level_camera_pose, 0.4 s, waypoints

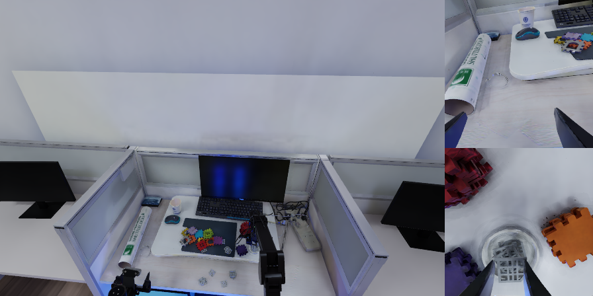R 177 1030 719, 2 98 19, 99 0 -12, 30. L -391 1003 552, 7 27 96, 99 7 -9, 87. Camera 1121, 0 50 86, 100 0 0
R544758430502598519599500488030 L402751388507527596599507491087

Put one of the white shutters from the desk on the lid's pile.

R544760430502598520599500487045
